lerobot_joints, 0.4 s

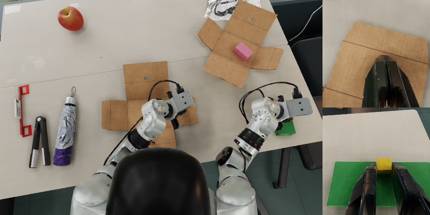R joints -38 -15 -42 8 33 42 -72, 253 -427 40, 3 -80 -61, -100 -4 0, 16. L joints -42 -2 -31 -2 36 67 -62, 282 -79 13, 25 -63 -73, -93 -36 -1, 0. Camera 76 3 671, 31 0 -95, 0 -100 0
{"right_j1.pos": -38.2, "right_j2.pos": -14.5, "right_j3.pos": -42.2, "right_j4.pos": 7.8, "right_j5.pos": 32.7, "right_j6.pos": 42.0, "right_j7.pos": -72.0, "right_grip.pos": 19, "left_j1.pos": -42.2, "left_j2.pos": -1.8, "left_j3.pos": -30.6, "left_j4.pos": -2.3, "left_j5.pos": 36.3, "left_j6.pos": 66.6, "left_j7.pos": -62.5, "left_grip.pos": 0}

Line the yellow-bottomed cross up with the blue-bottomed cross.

{"right_j1.pos": -38.2, "right_j2.pos": -14.5, "right_j3.pos": -42.1, "right_j4.pos": 7.5, "right_j5.pos": 32.3, "right_j6.pos": 41.8, "right_j7.pos": -73.1, "right_grip.pos": 1, "left_j1.pos": -42.0, "left_j2.pos": -1.8, "left_j3.pos": -30.7, "left_j4.pos": -2.2, "left_j5.pos": 36.4, "left_j6.pos": 67.1, "left_j7.pos": -62.5, "left_grip.pos": 0}
